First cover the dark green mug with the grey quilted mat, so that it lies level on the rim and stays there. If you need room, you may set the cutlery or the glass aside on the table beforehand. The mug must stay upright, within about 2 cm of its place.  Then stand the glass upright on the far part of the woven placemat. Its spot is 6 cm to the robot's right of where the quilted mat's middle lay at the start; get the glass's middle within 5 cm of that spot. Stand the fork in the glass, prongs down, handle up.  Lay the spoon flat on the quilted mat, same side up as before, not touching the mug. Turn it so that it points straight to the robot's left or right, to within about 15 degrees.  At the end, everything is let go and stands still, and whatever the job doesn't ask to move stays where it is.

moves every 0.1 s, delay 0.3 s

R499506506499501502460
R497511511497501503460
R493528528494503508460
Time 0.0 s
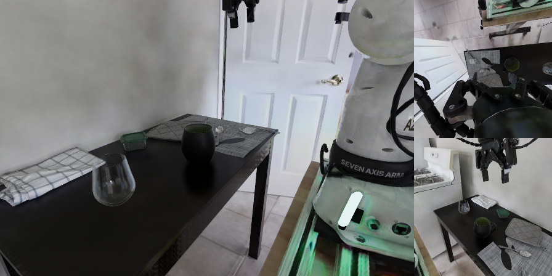C522 R529487427513597519439523424084e596414321

R489542543490505512467
R486555557487506515477
R483562567485507516486
R481564574485508517495
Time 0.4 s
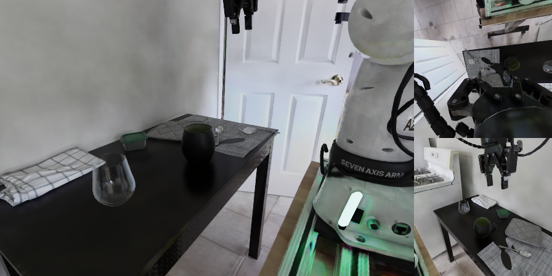C522 R528491430510598516437519425058e594413325

R479564578485508517500
R479564581485508516500
R479564583486507516500
R479565585486507515500
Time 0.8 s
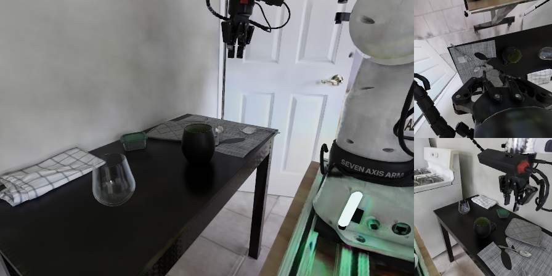C522 R525510445491600500429494429039e582411342

R480567584486506515500
R481568582485505516500
R480568581484505517500
R476570569484505518500
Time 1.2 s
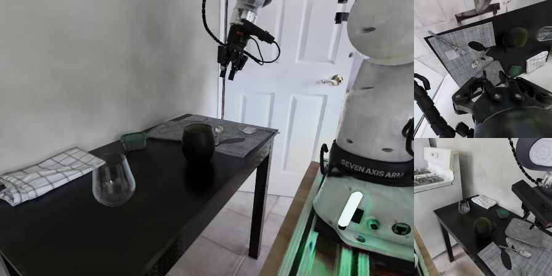C522 R520529465472595487426469440039e562417367

R472571559484505519500
R470564540486504517500
R469556526488503516500
R473539515492502513500
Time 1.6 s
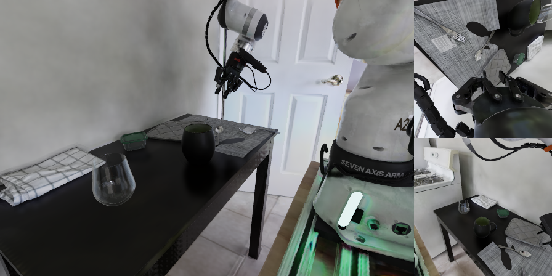C522 R515549484455586475428449453039e551437393

R477524509494501510500
R484508508497500507500
R489497507499500505500
R493492507500500504500
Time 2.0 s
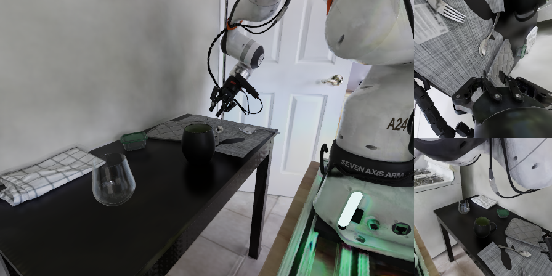C522 R508569490443576468433435464039e551456408

R495491506499500504500
R496492505499500503500
R496493504499500503500
R497495503
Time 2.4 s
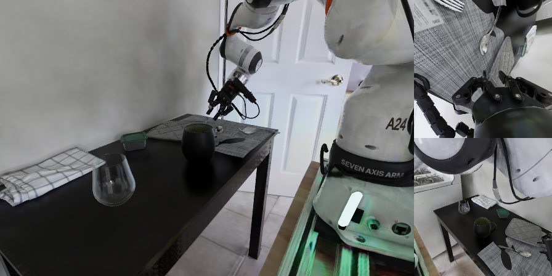C522 R506571491441574467435433465039e551460410

R498498502
hold
hold
hold
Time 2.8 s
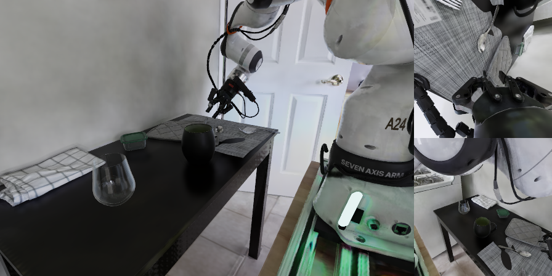C522 R505569492440572467437431465039e552460410

hold
hold
hold
R495504497
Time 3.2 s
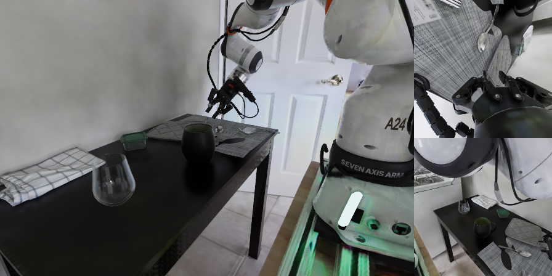C522 R505570492439572466437431465039e552461410

R490510494
R485515491500501500500
R483520490
R484521491
R485521492502502498500
R488516493502502498500
R491512494502502498500
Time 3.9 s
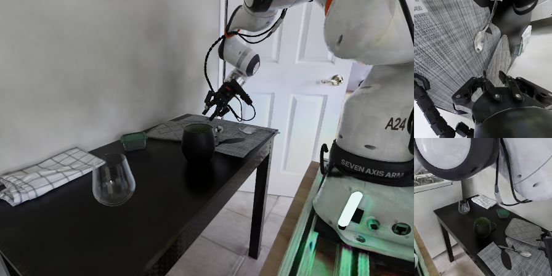C522 R501572489438570465438429466039e551463411

R493509495503502498500
R494507495503502498500
R496506496503502498500
R498504497502502498500
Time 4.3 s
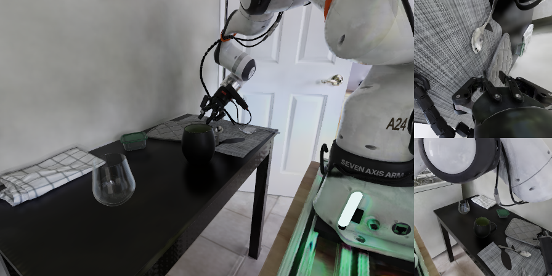C522 R496576487438570464438429467039e549464411

R501503497502502498500
R502503498502502498500
R502503498502501498462
R502503498503501498462
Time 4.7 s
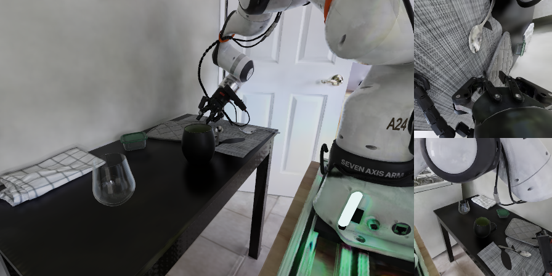C522 R495577487438570465438429467039e548464410

R501502498502501498465
R500499497502501498474
R501498497502500499481
R502500497501500499483
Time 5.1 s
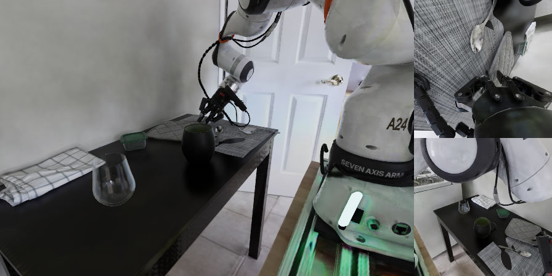C522 R495578487438571466437429467023e548464410

R503502498501499499485
R503503499501499499485
R502504500501499499486
R502503500
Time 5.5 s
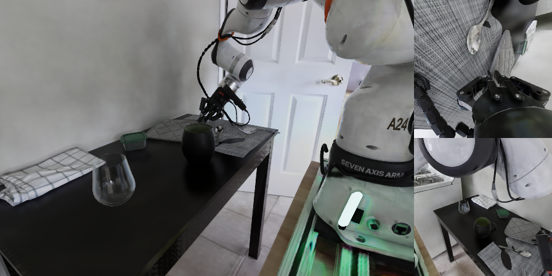C522 R494577486438571467436430467015e548462409

R502503500
R502503500
R502503501
R502503501
R502503501
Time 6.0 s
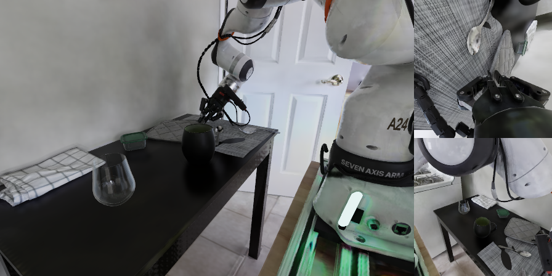C522 R495577486438572468436430467015e548461409

R502502501
R502502500
R502502500
R502502500
R502502501
R501502501
R501502501
hold
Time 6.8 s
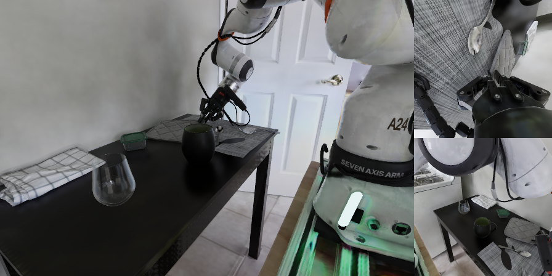C522 R495577486439572468436431466015e548461409

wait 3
R500494501496501504490
R499486501493502508490
R498474501488504514490
R496463501484506520490
R493455503481508524490
R492451505480508525489
